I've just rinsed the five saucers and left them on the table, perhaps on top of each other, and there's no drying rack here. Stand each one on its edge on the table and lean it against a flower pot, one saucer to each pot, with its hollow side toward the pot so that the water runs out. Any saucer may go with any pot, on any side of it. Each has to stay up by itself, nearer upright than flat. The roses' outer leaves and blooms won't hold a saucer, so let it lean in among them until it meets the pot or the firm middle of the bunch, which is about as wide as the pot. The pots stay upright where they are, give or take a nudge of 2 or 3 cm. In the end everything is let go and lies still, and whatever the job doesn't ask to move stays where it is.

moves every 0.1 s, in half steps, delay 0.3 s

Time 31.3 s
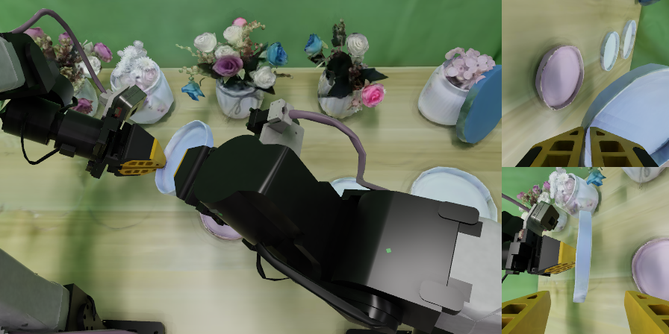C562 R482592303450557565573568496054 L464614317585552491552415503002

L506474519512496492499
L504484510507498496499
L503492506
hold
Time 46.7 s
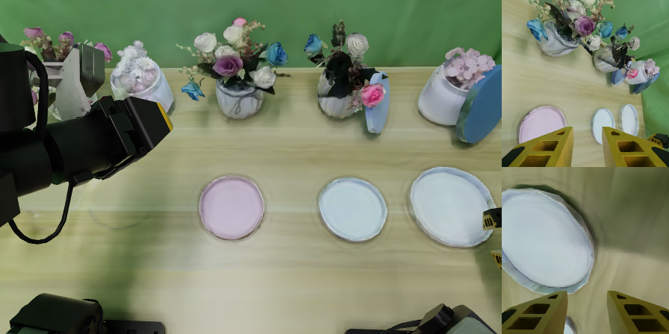C562 R583626290494597523513523404028 L470588316557555562570429498020

hold
R500508500
R500516500
R499534501
R494554500
R485574495494500508500
R476584492491500511500
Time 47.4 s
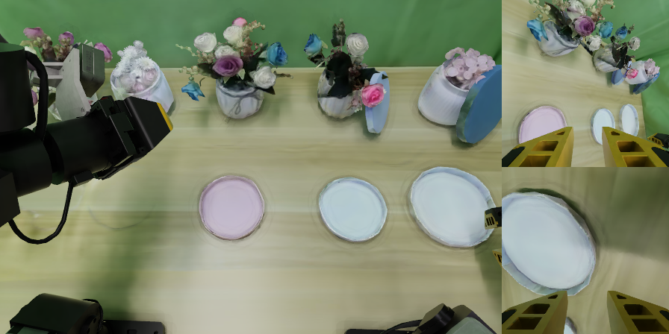C562 R584626291497597524513525404028 L470588316557555562570429498020

R476574492492500510500
R473562492492500510500
R473546492492500510500
R473538492491500508500
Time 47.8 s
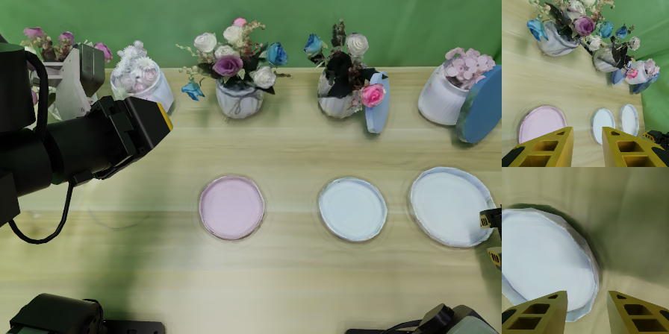C562 R586634293499596526514526404028 L470588316557554562570429498020

R475532490491500508500
R476528489493502507500
R478526485493502507500
R479526486493502507500
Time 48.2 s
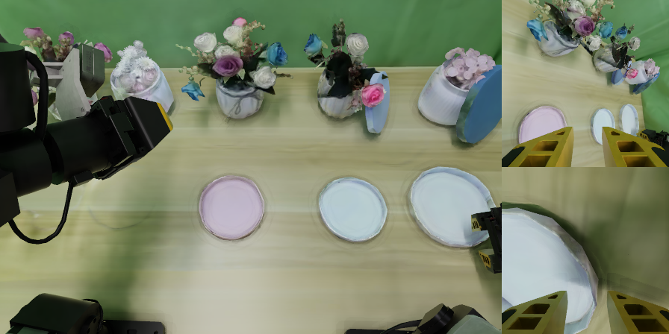C562 R585638294498597526514526405028 L470588316557554562570429498020

R479524486493500507500
R479524486493500507500
R482520489494500505500
R490512492
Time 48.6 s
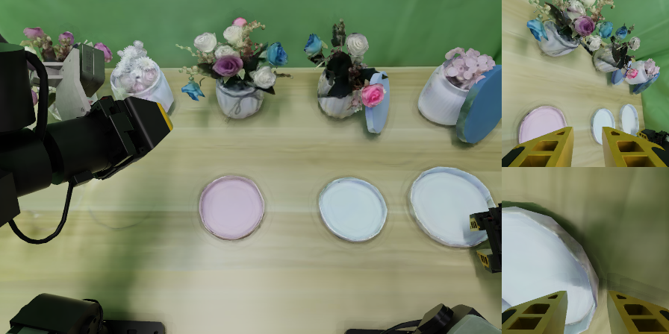C562 R585638293497597525514526404028 L470588316557554562570429498020

R497506497
hold
hold
hold
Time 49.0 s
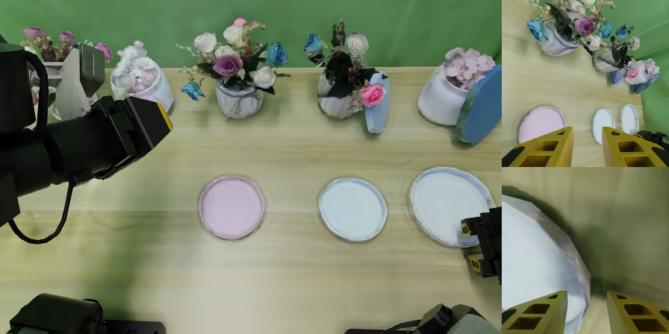C562 R583641292495597523513524404028 L470588316557554562570429498020

hold
L503500497
R500502500 L507500496
R500502500500500500472 L516500491500500500538
R500502500500500500472 L525502488499498501538
R500502500500500500493 L530504486497496500518
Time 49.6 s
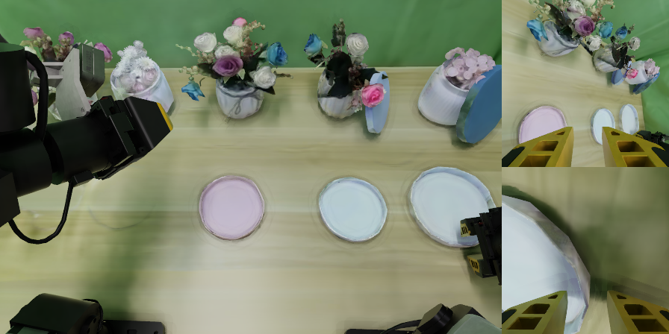C562 R583641292495597523513524404028 L470588316557555561570429497020

L532506484497492500500
R499496499 L529510484494490500500
R499490499 L528514486493488501500
R493474501501494501497 L526516487493486501500
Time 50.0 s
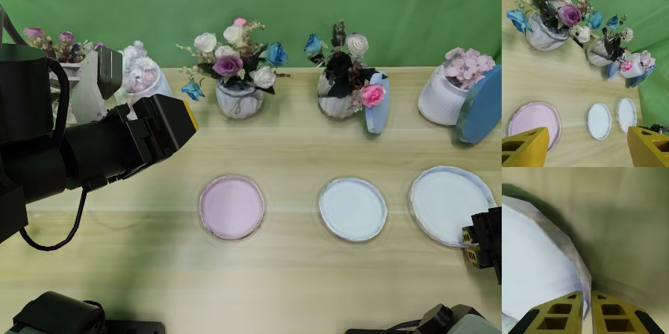C562 R583641292494597524513524404004 L477586313560553559570429492057

R487460506504488504497 L526516487494484500500
R479446522515472511497 L525516488494484500500
R473434538525458512497 L523518490494484503500
R458430555540440520497 L524520491494484503500
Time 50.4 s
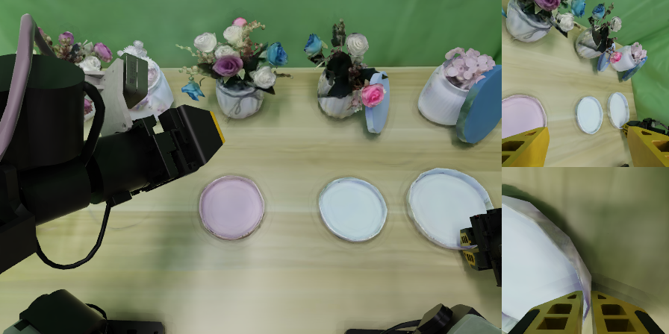C562 R580640290490597520513521403004 L484585308562553558569429490057

R443432560548428526497 L526518493494484503500
R431436563555418534497 L526516493494484503500
R426436565558412537497 L529512493497484503500
R425432566560410540497 L531504493499484501500
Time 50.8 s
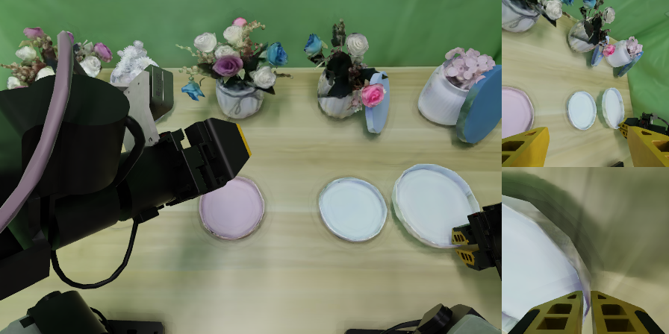C562 R572634292473593523531531410004 L491586304562553558570429491057

R428430566565410538497 L531498493500484500500
R428432566566414540497 L536494492500484497500
R429434565567418541497 L539494489500486497500
R429436562565428538497 L540496488500486497500
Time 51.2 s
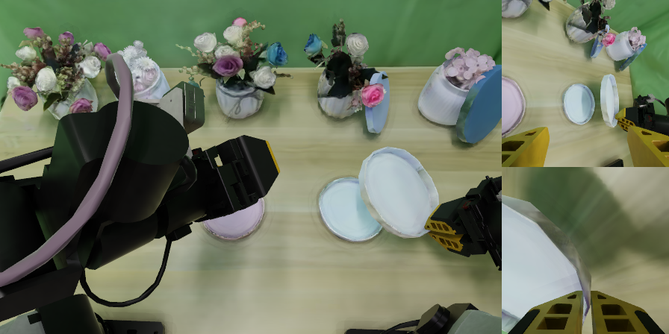C562 R558627297441578518553556436004 L498588301560556557571430493057

R431438563561438534497 L540496488501486499500
R432438562553454528497 L533498492501486499500
R434442561543468523497 L526494496502486496500
R441446554532486517497 L513494502502486496500
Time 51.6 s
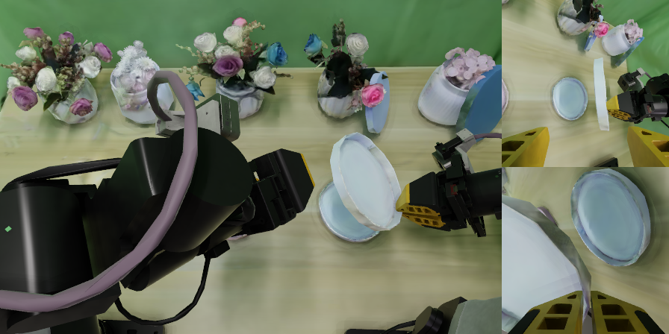C562 R546620302420560502557578474004 L506588296559557557572431494057

R447448549521498514497 L504496504500488497500
R463456542515504511497 L500496506501490499500
R474456537512508508497 L500498506501492499500
R486458532512508508497 L498500504501494499500
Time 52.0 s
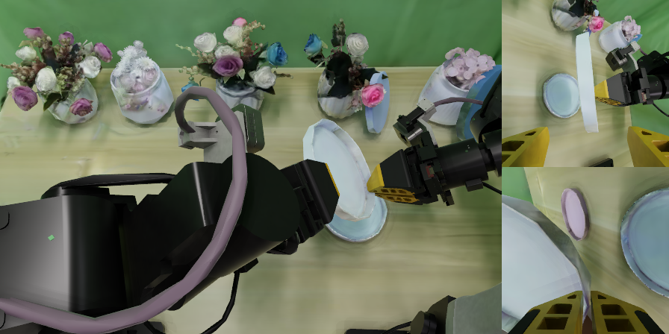C562 R536616306416554496555583493004 L510588295558556559572431495057

R493462528511508506497 L498500504501494499500
R496466525514508506497 L498502504500494500500
R497466524514506506497 L498502504
R497466524514506506497
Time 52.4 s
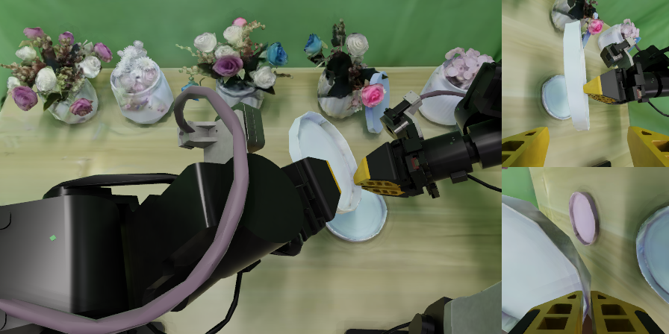C562 R532614308415553496553584493004 L510587295558555560571430496057

R496468522514504506497
R498472518513504505497
R497480511507502505497
R498490504
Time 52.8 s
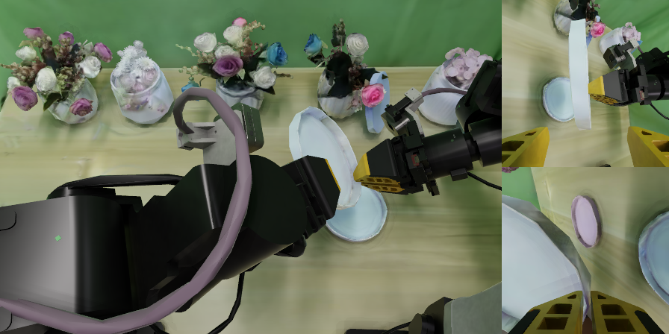C562 R532613310415553499553585495004 L510587296557555561571430498057

hold
hold
hold
hold
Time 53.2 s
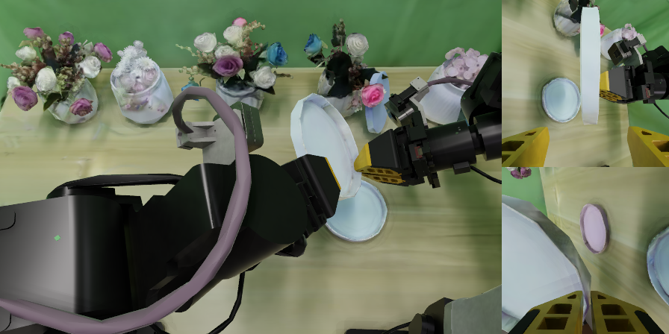C562 R532610311414551501551586496004 L510587296557555561571430498057

L504504504
L509508510500500503500
L520516522
L528518531
L528524537501502504500
L525528534
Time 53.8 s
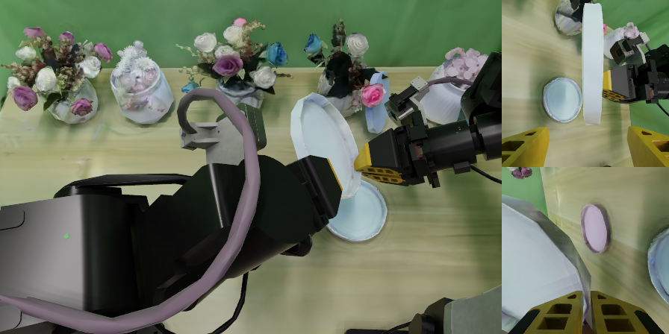C562 R532610311414551501551586497004 L512588297556556561572430498057

L519522526
L513516518
L507508510
L503506506
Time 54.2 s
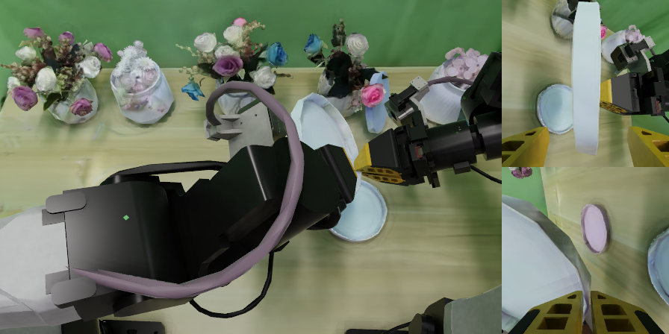C562 R532610311414551501551586497004 L516592302555556562573431499057

L500504506
L500502506
L500502506
L500502506
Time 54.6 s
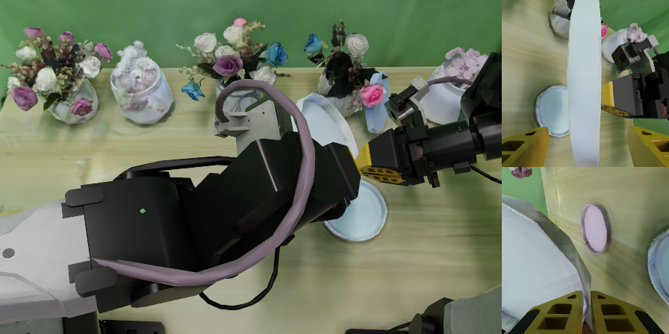C562 R532610311414551501551586497004 L517593303555556562573432498057

L500504503
L500504500
L500504500
L497504500
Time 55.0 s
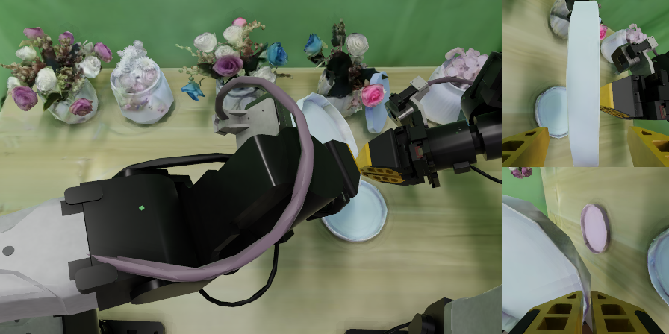C562 R532610311414551501551586497004 L517593304555556561573431497057

L497506500
L499504499
L497504500
L497504500
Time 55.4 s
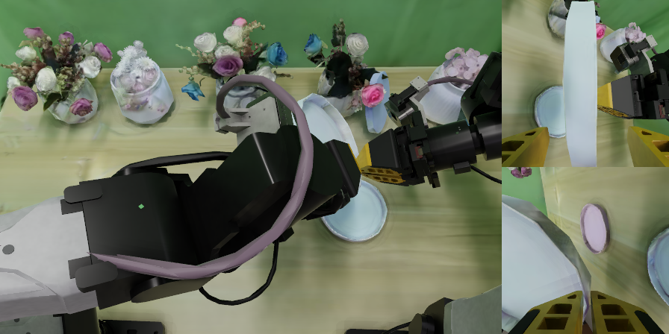C562 R532610311414551501551586497004 L517593304556556561573431497057

L497504500
L497504500
L497504500
L499504499
L497504500
L497504500
L497504500
L499504499
L499504499
L499504499
hold
L500502500500498500460
L500500500500498500460
L500500500500498500463
L500500500500498500482
L500500500500500500485
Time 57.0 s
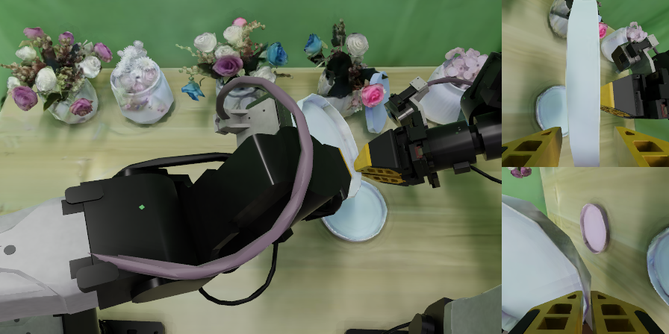C562 R532610311414551501551586497004 L517593303556557561573432497018

L500500503500500500485
L499500501500500500485
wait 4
R500500500499500499517
R503500500499500499517
R511494501500500497512
R520490501
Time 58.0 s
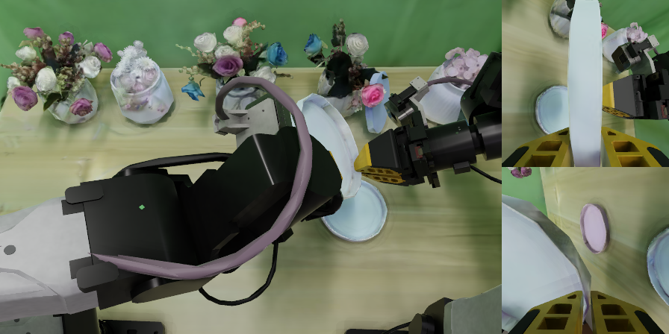C562 R532610311414551501551586497008 L517593303555557561573431498015

R518494499501500486500 L497496500501498501490
R514500501504500475500 L492496500500498503490
R487516495502500452500 L468486497498490513490
R462524494502502434500 L445472493498484521490
